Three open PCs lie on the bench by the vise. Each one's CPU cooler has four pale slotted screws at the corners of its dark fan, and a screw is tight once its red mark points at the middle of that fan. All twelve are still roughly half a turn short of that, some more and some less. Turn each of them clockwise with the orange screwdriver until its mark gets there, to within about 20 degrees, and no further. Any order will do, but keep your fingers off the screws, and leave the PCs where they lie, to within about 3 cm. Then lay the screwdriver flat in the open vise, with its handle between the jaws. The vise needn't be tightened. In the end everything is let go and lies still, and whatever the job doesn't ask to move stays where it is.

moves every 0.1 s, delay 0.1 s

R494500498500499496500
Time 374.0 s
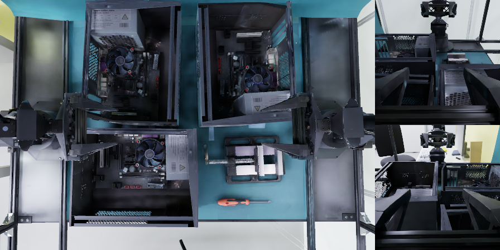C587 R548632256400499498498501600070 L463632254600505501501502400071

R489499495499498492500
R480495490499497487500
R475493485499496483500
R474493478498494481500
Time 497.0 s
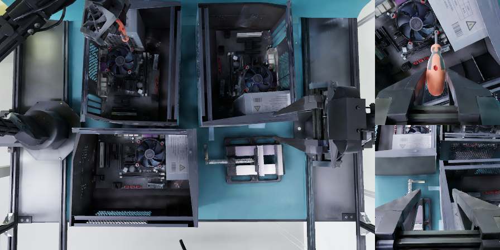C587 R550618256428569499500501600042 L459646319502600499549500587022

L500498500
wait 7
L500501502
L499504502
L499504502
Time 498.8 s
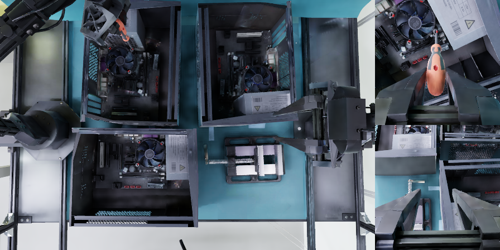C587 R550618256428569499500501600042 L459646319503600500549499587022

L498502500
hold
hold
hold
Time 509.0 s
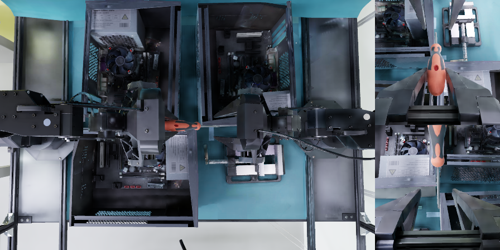C587 R521634256429570499500501600042 L499622254569572500499501400022

hold
hold
hold
hold
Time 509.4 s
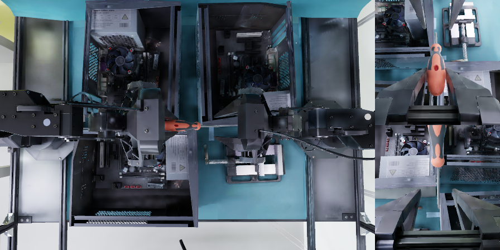C587 R522633256428570499500501600042 L499621254569572500499501400022

hold
R497505500500500500493
R493509500500500500493
R491511500500500499488
R492515500500500498492
R493514500
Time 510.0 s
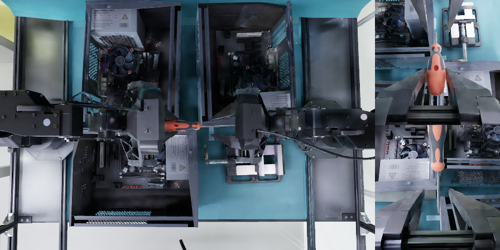C587 R520634256427569499500501600030 L499621254569572500499501400022

R493513500500500499492
R494514500500500498492
R494514500500500498495
R495513500
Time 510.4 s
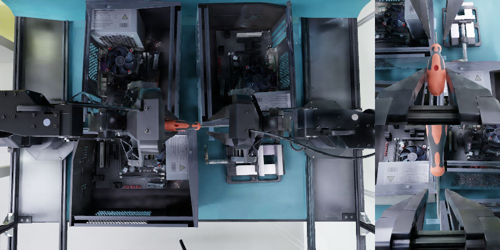C587 R517636256427568499500501600021 L499621254569572500499501400022

R497511500500500498480
R499509499500500498480
R500508499500500498492
R500508499
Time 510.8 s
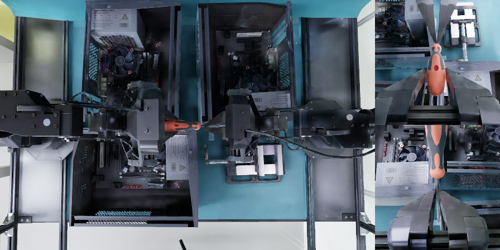C587 R516637257427568499500501600000 L499621254569572500499501400022

R500508499
R500508499
R501507499
R501506500
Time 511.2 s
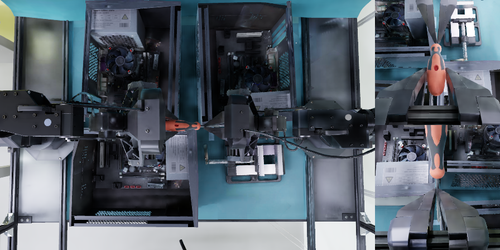C587 R516638257427569499500501600000 L499622254568573500499501400022

R501506499
R501504499
R501503499 L500498500
R501503500
R501504500
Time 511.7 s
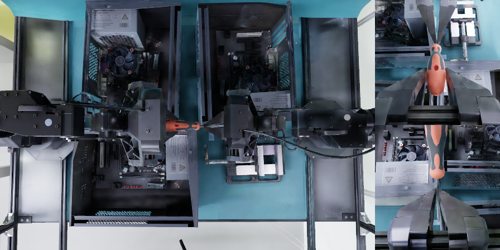C587 R516638257428569500500501600000 L499622254568573500499501400022

hold
hold
hold
hold
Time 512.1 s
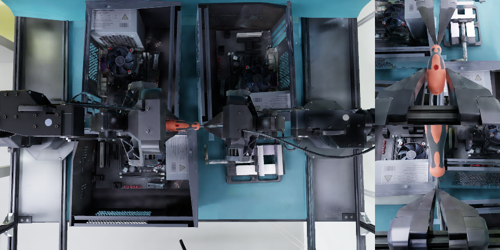C587 R516639257428569500500501600000 L499622254569573500499501400022

L500499500499500500524
L499499500499500500524
L499499501500500500520
R500496500 L499501501
R499496500 L499502501
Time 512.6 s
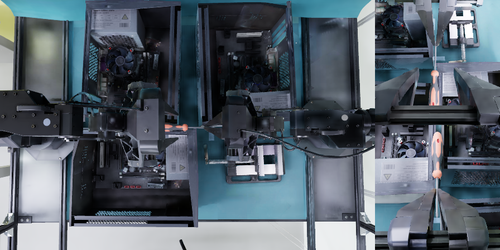C587 R516640256429570500500501600000 L500621254569572499499500400045

R499496500 L499502502
R499496500 L499502501
R496496500500500506500 L501498501500500496500
R493494500500500511500 L502493500500500491500
